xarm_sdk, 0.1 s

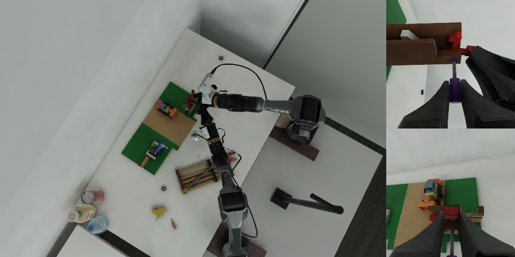R 457 -168 164, 72 12 -68, -4 -98 -21, 15. L 407 -153 128, 76 -65 0, -1 -1 100, 12. Camera 291 131 1440, 8 -14 -99, -86 -50 0
right.set_servo_cartesian([456.9, -167.9, 163.9, -163.1, -44.4, -14.1])
right.set_gripper_position(144)
left.set_servo_cartesian([407.0, -152.9, 128.3, 89.9, -0.8, 49.3])
left.set_gripper_position(118)

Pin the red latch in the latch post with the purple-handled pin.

right.set_servo_cartesian([456.8, -167.9, 166.8, -162.9, -44.8, -14.4])
right.set_gripper_position(0)
left.set_servo_cartesian([406.9, -153.0, 128.4, 89.9, -0.8, 49.3])
left.set_gripper_position(0)
